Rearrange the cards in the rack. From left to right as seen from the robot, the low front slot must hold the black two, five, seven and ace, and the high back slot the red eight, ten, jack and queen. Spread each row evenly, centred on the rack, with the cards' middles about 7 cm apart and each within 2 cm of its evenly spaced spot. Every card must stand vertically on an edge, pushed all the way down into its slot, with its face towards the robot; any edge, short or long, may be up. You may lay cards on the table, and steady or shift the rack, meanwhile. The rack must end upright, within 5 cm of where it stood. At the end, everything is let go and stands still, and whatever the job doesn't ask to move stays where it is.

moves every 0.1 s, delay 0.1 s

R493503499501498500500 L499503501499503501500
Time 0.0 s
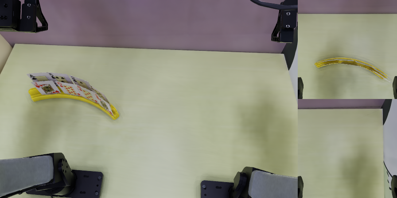C562 R572577326505590543600498491098 L433574336501588548600502493098

R486507498502496501500 L497505502498506502500
R467514495506492502493 L494513505496516504490
R451516491510488503493 L491519508494523506490
R437519487512485505491 L489525510492530507486
R434522486512485506494 L490527511492535507491
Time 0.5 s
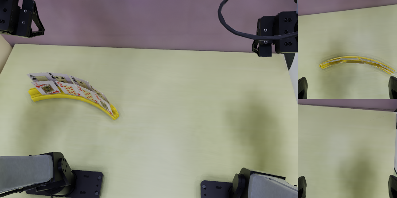C562 R559585325498587550600499505089 L430579337504591542597507476084

R433526486511485507492 L490527510492537508487
R434528486510486507494 L490526510493539508491
R437528486510488506491 L490525510493539508487
R439528486510489506494 L489525511493539507491
R442529487510490505492 L488523512494539507487
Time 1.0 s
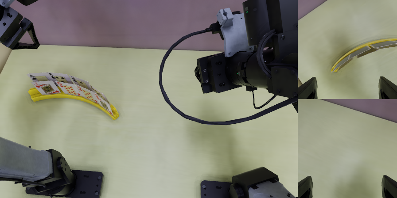C562 R527597320474576560594505535075 L425591341510596525576509435064

R444529487510491505494 L486521513495538508491
R445529488510491504491 L485518514496538508487
R445529489510490504494 L483518513496537509491
R445530490510490503491 L481519513495537510487
R445535490510489501494 L480519513495537510491
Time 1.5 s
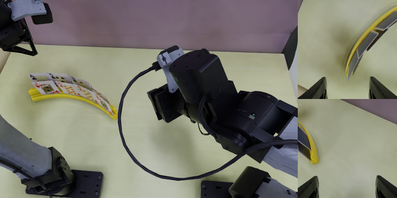C562 R499609315452562563583507556061 L421602345510599510537505407043

R446538491510489501492 L480519513495536510488
R446542492510489500495 L481518512495535510492
R456552496508491498495 L484513510496528508493
R465560499506493496500 L488508509498522507500
R482553502503496495500 L491502508500514505500
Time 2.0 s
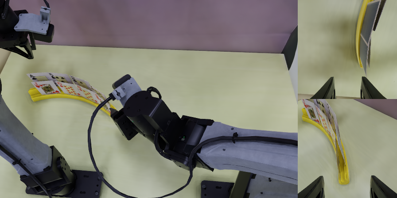C562 R474626313438549562572504569051 L416610347503600498500498400028

R493540501502498494500 L494499508501508503500
R498518501502499497500 L496498508502504502500
R499506500 L497498508502502501500
L497498507
L497498508
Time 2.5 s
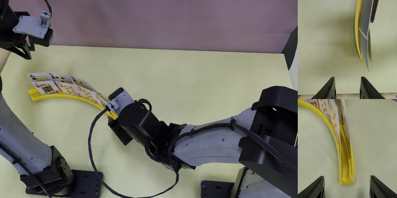C562 R472636314439551561571501570051 L415610348501600497494498400028

L498499506
L499500504
hold
hold
hold
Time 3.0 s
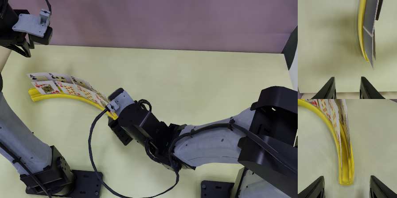C562 R473636313439551561571500570051 L414610349501600499493499400028

hold
hold
R496507503
R493514506
R490525509
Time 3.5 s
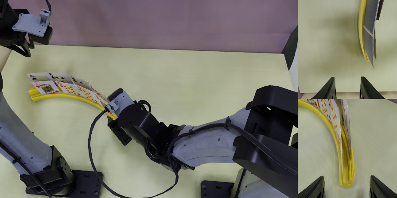C562 R472638314439550561571500570051 L414610349501600499493499400028

R486527513
R486520514499499500491
R485509514500499502491
R487497513501499504500
R490493511501500504500
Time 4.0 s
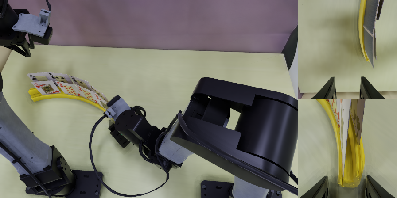C562 R469649316440552561570498571042 L414610349501600499493499400028

R493493509
R493493508
R493493508
R493493508
R495494507
R497497504
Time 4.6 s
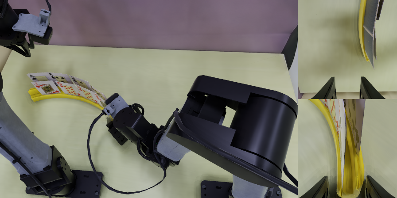C562 R467648318440551561571499571042 L414610349501600499493499400028

R498499501
hold
hold
R500499501500500500489
R500500501500500500489
